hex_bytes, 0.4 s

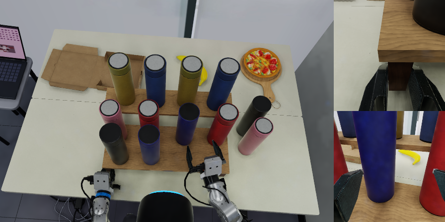R 131 856 306, -22 1 98, 98 0 22, 81. L -191 1003 274, 4 28 96, 100 0 -4, 20. Camera 1029, 2 89 45, 100 -2 0

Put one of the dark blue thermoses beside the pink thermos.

80D76F8588A981B801005800800800800800800FFF
